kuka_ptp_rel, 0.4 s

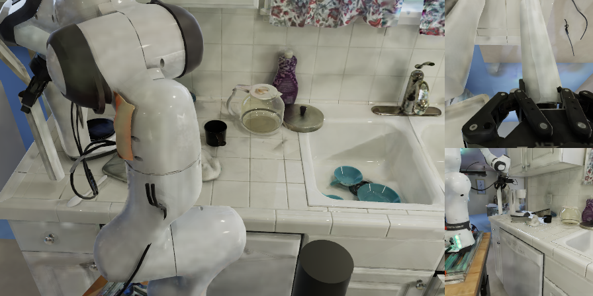R joints 41 3 21 -118 37 133 -78, 221 593 484, -27 48 -83, -88 -47 2, 43. Camera -381 -305 1095, 69 37 -62, 48 -88 0

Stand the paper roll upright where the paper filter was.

PTP_REL {A1 0.07, A2 0.97, A3 0.30, A4 -1.19, A5 0.56, A6 1.80, A7 -1.58}
GRIP(2.7)
